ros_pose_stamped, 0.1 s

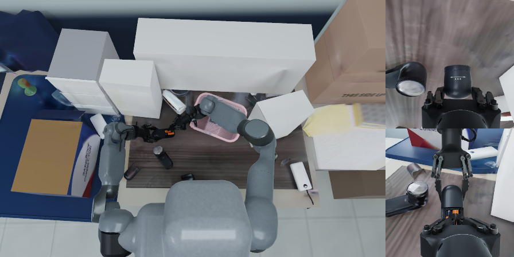R 503 112 58, -20 72 -66, 96 28 0, 5. L 482 167 48, 17 -61 -78, 96 26 0, 58. Camera 56 -16 1384, 32 -1 -95, -1 -100 0
right_pose: {position: {x: 0.5034, y: 0.1125, z: 0.0578}, orientation: {x: -0.549, y: -0.729, z: -0.248, w: 0.326}}
right_gripper: {position: 0.0048}
left_pose: {position: {x: 0.4818, y: 0.1675, z: 0.0480}, orientation: {x: 0.572, y: 0.749, z: -0.203, w: 0.266}}
left_gripper: {position: 0.0578}

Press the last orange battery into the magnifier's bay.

right_pose: {position: {x: 0.4962, y: 0.0878, z: 0.0794}, orientation: {x: -0.583, y: -0.706, z: -0.255, w: 0.310}}
right_gripper: {position: 0.0465}
left_pose: {position: {x: 0.4818, y: 0.1675, z: 0.0481}, orientation: {x: 0.571, y: 0.750, z: -0.203, w: 0.266}}
left_gripper: {position: 0.0175}
